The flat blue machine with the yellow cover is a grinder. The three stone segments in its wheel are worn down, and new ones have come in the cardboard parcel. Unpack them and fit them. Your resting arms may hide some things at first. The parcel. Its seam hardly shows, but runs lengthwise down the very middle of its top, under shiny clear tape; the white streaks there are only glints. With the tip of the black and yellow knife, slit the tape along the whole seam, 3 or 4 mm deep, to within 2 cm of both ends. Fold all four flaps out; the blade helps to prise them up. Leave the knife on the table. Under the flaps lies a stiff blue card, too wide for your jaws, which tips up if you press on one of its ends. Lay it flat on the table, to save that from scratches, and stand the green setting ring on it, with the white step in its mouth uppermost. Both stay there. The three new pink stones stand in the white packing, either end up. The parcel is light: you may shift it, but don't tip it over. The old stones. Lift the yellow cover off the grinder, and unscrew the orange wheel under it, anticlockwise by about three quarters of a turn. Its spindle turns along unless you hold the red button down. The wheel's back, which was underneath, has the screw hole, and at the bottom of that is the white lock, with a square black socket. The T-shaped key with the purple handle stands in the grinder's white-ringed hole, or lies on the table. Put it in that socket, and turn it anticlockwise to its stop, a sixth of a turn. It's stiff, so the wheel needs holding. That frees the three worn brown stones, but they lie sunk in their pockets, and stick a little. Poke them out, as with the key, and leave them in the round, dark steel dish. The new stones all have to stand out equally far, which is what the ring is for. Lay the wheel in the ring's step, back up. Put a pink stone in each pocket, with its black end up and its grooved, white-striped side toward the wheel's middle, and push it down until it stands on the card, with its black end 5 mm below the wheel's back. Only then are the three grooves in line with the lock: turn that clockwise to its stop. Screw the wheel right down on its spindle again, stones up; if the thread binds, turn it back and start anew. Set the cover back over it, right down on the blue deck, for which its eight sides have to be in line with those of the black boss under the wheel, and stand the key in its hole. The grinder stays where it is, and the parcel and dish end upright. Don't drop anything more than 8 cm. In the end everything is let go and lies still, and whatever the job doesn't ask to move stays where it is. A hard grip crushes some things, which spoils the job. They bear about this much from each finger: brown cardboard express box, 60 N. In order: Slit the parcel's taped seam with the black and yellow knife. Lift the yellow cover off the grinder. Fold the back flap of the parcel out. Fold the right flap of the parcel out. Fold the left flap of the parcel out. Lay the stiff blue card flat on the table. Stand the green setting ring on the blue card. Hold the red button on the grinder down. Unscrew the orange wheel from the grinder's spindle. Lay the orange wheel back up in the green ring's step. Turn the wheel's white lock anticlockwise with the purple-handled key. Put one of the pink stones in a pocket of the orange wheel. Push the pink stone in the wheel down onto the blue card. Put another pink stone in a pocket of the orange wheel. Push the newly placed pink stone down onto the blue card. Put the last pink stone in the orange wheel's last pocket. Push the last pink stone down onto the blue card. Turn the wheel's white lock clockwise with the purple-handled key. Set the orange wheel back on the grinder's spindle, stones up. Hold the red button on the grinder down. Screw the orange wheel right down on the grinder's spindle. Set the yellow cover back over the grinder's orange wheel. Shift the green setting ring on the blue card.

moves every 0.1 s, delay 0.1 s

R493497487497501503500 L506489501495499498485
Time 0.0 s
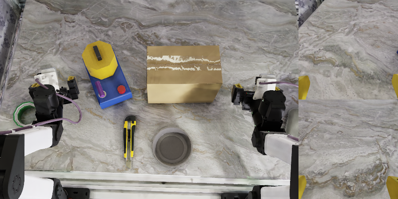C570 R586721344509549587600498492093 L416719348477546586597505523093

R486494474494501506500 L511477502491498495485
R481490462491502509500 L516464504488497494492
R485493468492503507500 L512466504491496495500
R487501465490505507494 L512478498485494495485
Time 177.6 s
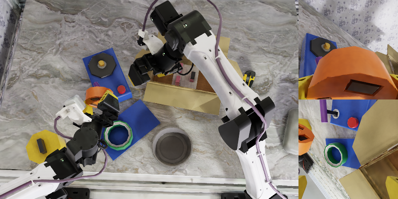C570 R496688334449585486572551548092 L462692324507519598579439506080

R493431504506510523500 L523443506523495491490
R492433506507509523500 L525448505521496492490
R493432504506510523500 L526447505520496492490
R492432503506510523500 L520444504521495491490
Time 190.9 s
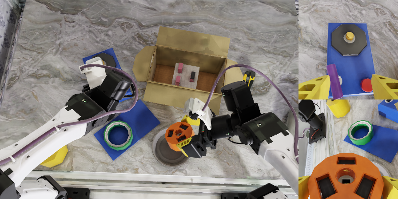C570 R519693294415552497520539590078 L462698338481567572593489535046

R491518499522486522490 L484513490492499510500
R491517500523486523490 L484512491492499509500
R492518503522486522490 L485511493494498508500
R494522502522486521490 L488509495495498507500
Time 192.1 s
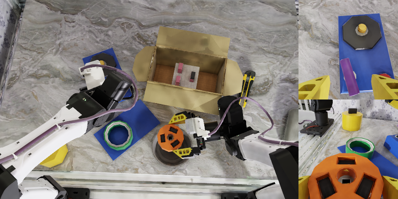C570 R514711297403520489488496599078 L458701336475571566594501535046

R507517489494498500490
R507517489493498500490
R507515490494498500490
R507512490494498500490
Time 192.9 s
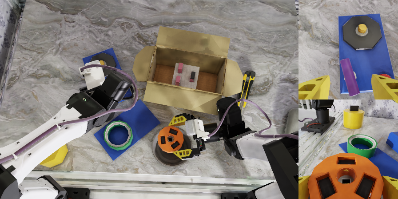C570 R514714296403519488487497599078 L458701336475571566594501535046

R505507492494499500490
R504506494495499500490
R502503496
hold
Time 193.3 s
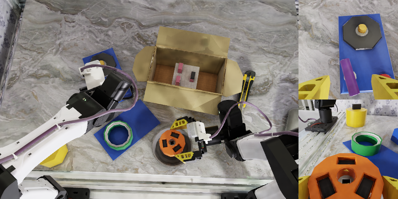C570 R516716294403519486486501599078 L458701336475571566594501535046

hold
hold
hold
hold
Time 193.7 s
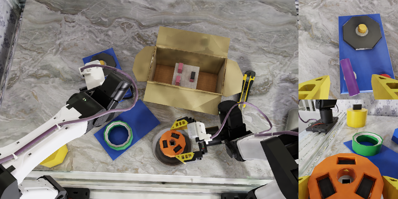C570 R516716294403518486486501599078 L458701336475571566594501535046

L493499490497495501500
L486499482494491503500
L483498478493489504500
L486495482495486503500
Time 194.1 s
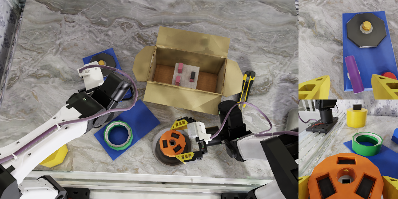C570 R516716294403518486486502599078 L456702334471572563592503539046

L489495487498483503500
L496498496500484502500
L501501500501488501500
L505502502501491501500
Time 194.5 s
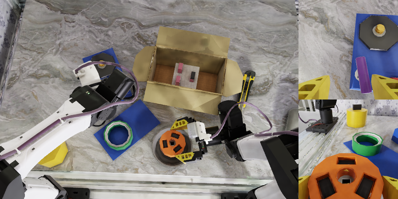C570 R516716294403518486486502599078 L454701333463573558586503552046

L506499502502494500500
L507498503502495500500
L506498502501496501500
L506499503501496501500
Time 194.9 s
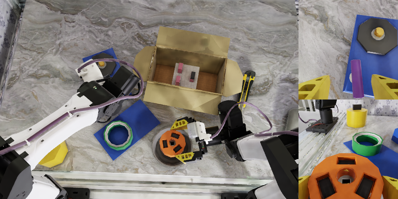C570 R516716294403518486486502599078 L456701335460572557582500557046

L507500502501497501500
L505499500
L504498498
L503498497
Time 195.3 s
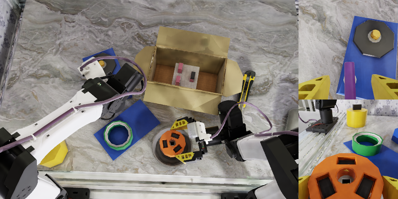C570 R516716294403518486486502599078 L457702337459572557580498560046

L502498496
L502499496
L502499496
L501499496
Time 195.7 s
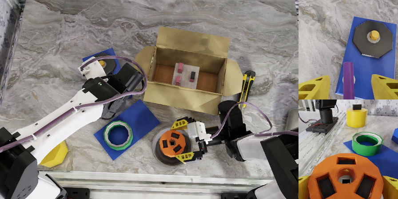C570 R516716294403518486486502599078 L457701337459571557580498560046

L500499497
L499500498
hold
hold
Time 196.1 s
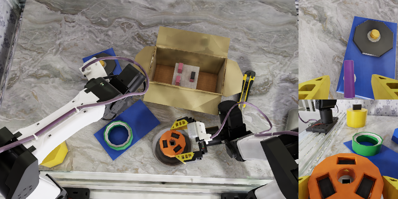C570 R516716294403518486486502599078 L458701337458571556580500560046

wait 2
L501508502
L502515503501500499500
L502519504
L502518503
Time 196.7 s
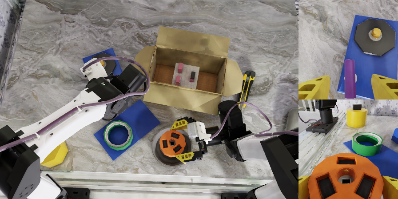C570 R516716294403518486486502599078 L458703336457571556580501560046

L501516502
L500514502
L499515500501499499500
L499515500
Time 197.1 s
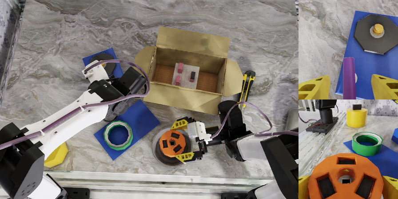C570 R516716294403518486486502599078 L458706337457571556580501560046

L499515500500499499500
L498515499
L499513499
L499511500
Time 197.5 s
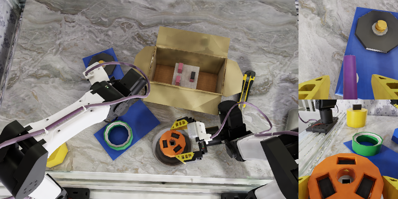C570 R516716294403518486486502599078 L457709336456571555580502560046

L500508500
L500507500
L499507500
L499507500
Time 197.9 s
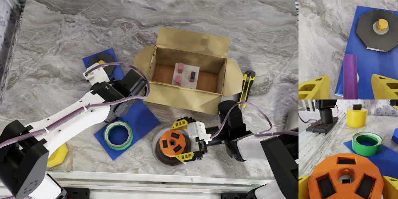C570 R516716294403518486486502599078 L457710336457571555580502561046

L499506500
L500503501
hold
hold
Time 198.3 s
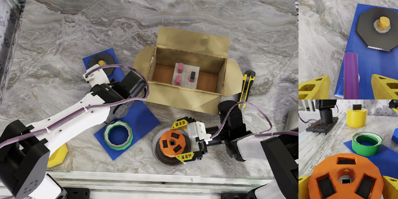C570 R516716294403518486486502599078 L457711336457571555580501561046

hold
hold
L499501499499500500460
L500501499499501500460
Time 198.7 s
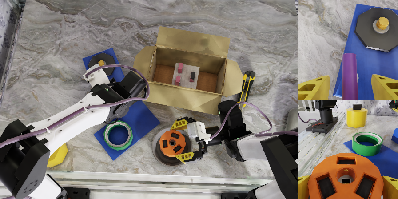C570 R516716294403518486486502599078 L457711336457571556580500561036

L500501499499501500474
L500501499499501500485
L500501499499500500485
L500501499499501500485
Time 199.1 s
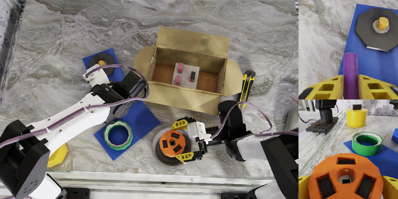C570 R516716294403518486486502599078 L457711336457571556580500561015

hold
hold
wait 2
L498494496497500501490
L496487493496500503490
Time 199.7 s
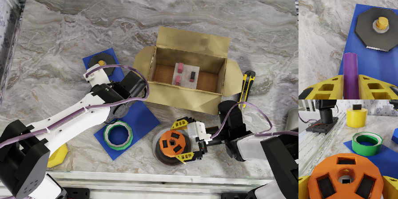C570 R516716294403518486486502599078 L458711336457571556580501560015

L496480493496500503490
L495473492495500503490
L495459495498499502490
L497448498500499501490
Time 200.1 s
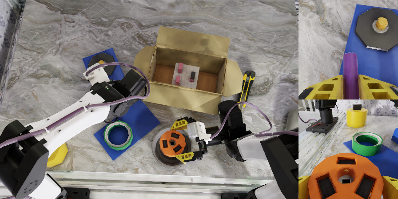C570 R516716294403518486486502599078 L458709336457572554580503560015

L503445498502503499490
L509447498505507497490
L516458494506514497490
L526466491506521497490
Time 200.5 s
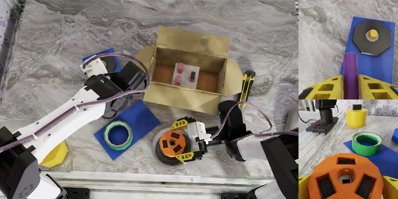C570 R516716294403518486486502599078 L459698336459572556582501558015

L530473488505526498490
L530479486504527498490
L530481487504528498490
L532480488505528498490
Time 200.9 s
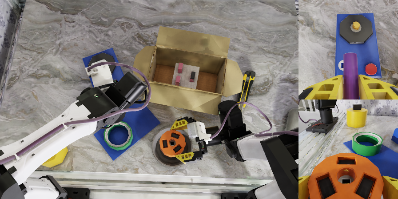C570 R516716294403518486486502599078 L465694331474572564593501537015

L533480488505528497490
L534479488505528497490
L534479488505528497490
L534478487505529496490
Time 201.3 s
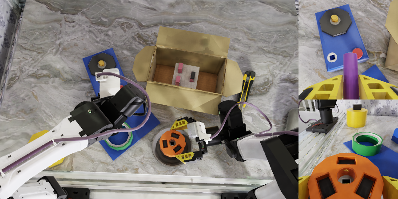C570 R516716294403518486486502599078 L472693325491573568599502510015

L535478487505529496490
L535478486505529495490
L536478486505529495490
L537478485505530495490
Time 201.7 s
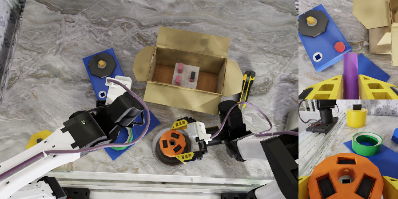C570 R516716294403518486486502599078 L479692320509574567598503483015

L537477485505530494490
L538477484505530494490
L538476483505530493490
L538475482505530493490
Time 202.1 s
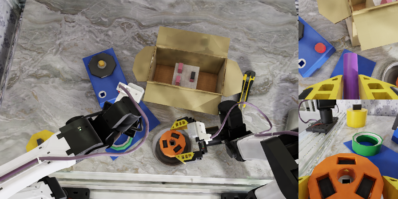C570 R516716294403518486486502599078 L487692314526575561590503457015

L537476481505531493490
L537476481504531493490
L538474480504531492490
L540473480505531491490
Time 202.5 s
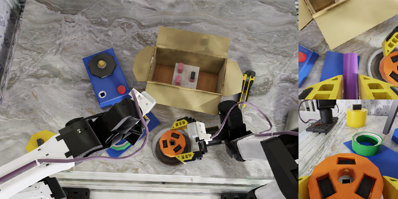C570 R516716294403518486486502599078 L494692308541577550575503434015

L541471480505532491490
L542469481505532491490
L543468482504532490490
L544467482504532490490
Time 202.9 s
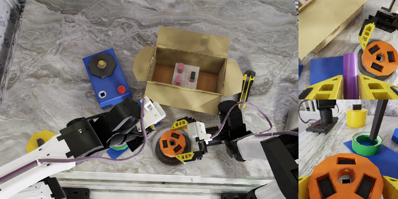C570 R516716294403518486486502599078 L500691302553577536554501416015

L544468481504532490490
L544468480504532490490
L535470484504524491490
L528478487504519491490
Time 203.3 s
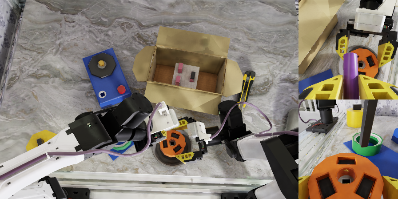C570 R516716294403518486486502599078 L509689298562576520530500405015

L523486491504514491490
L521492494504511491490
L519495497503508491490
L517495497503506492490
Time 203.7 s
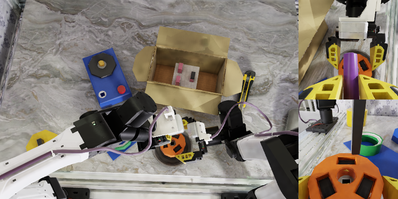C570 R516716294403518486486502599078 L512690296566574514520501402016

L515492498503505492490
L515490498502504492490
L513492498502504493490
L513492497501503494490
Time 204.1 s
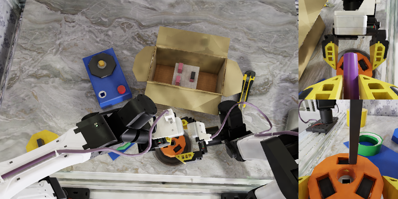C570 R516716294403518486486502599078 L512693295566574513518501402016

L512494497501503494490
L513492498501503494490
L512491498501503494490
L512490497501503494490
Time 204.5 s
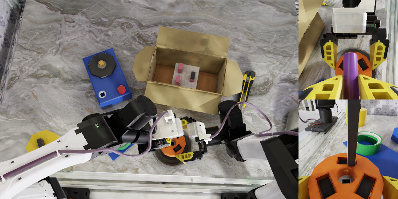C570 R516716294403519487487502599078 L512694295566574512518501402016

L512490497501503494490
L512490497501503494490
L511490497501503495490
L510490498501503495490
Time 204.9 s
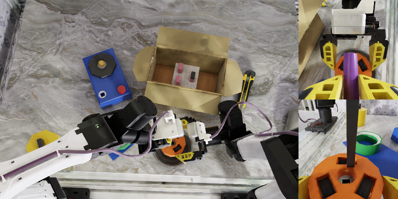C570 R516716294403519487487502599078 L513694295567574512517501402016

L508491500501502496490
L506492501501501496490
L504493501
L503494501
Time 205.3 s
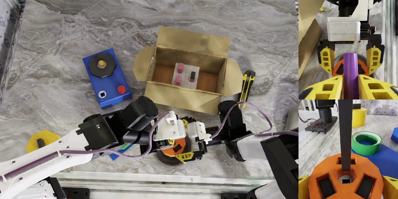C570 R516716294403519487487502599078 L515693294569572511515500401016

L501496501
L501497501
L501497501
L501497501
L501497501
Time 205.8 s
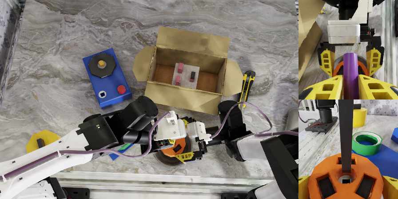C570 R516716294403519487487502599078 L515692294570571511515500401016

L500497501
L500497501
L500497501
L500498501
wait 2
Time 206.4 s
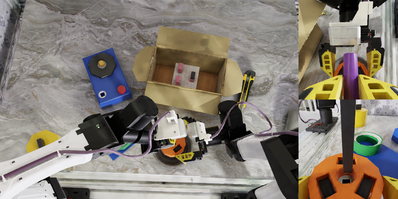C570 R516716294403518486486502599078 L516691294570570511515500401016

hold
L499502499
L499504498
L499507498
L499509498
L499512498
L498516498
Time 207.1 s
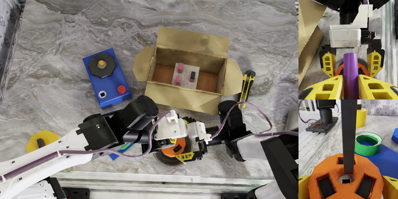C570 R516716294403518486486502599078 L516691295571569511515501401015

L497520497
L496521497499500503490
L496519497499500503490
L497517497499500503490
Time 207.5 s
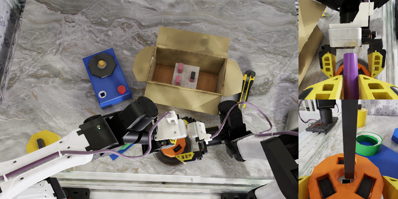C570 R516716294403518486486502599078 L516692295572569512515501401015

L497516497498500503490
L496516497498500503490
L496518497498500503490
L496520497498500503490
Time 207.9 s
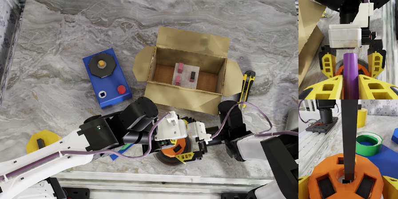C570 R516716294403518486486502599078 L516693295572569512515502401015

L496519498498500503490
L498515498
L498513499
L498514498
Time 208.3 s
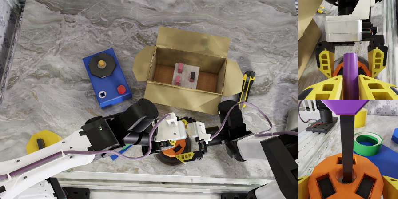C570 R516716294403518486486502599078 L516695294571570511515501401015

L498513498
L498512498
L498510498
L498509498
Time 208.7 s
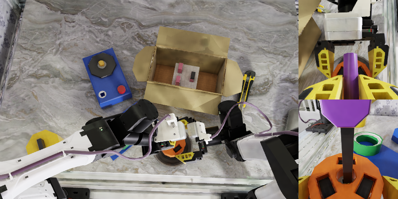C570 R516716294403518486486502599078 L516697294571570511515501401015

L498508499
L499505499
L499504499
L499504499
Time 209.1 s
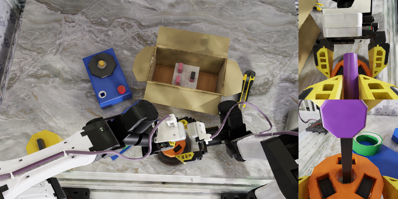C570 R516716294403518486486502599078 L516698294571570511515501401015

L499504499
L499504499
L499504499
L499503499
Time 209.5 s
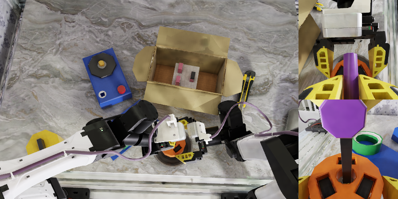C570 R516716294403519487487502599078 L516698294571570511515501401015

L499503499
L499503499
L499503499
L499503499
L499503499
L499502499
L499502499
L499502499
L499502499
L499502499
L497501496
L496499493
L494499496
L494496501
R500502504 L495494505
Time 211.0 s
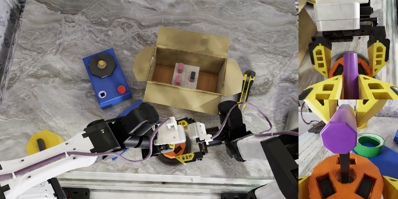C570 R516716293403517485485503599078 L516700293570571510514500401015

R500502504 L496494507
R500502504 L499494507
R500502504 L502494505
R500502503 L504493503
R500501502 L504492501
L502492499
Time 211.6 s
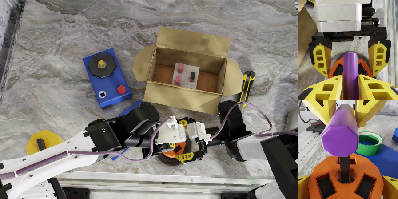C570 R516716293403518486486502599078 L516700294569571510515500401015

L501491496
L498492496
L495492496
L494492499
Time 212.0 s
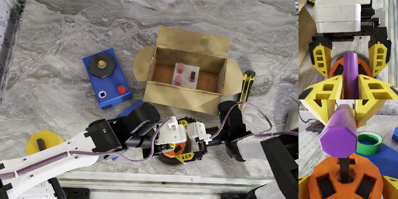C570 R516717293403519486487503599078 L516700294569572511515501401015

L493492501
L495492501
L498492500
L498494500
L498496501
L498496501
L498496501
L498496501
L498496501
L498496501
L498496500
L499496498
L499496498
L499496498
